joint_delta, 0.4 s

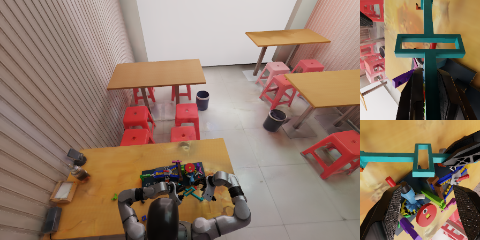R joints -70 -97 63 4 24 -67 60, 219 -159 188, 7 62 -78, 32 73 61, 52. L joints -78 43 -62 -31 12 14 -56, 226 -79 150, 18 -68 -71, -19 68 -70, 12. Camera -74 -67 1085, 67 -2 -74, -6 -100 -3

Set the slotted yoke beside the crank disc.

R505509500496486508485490 L499499504497502505500488
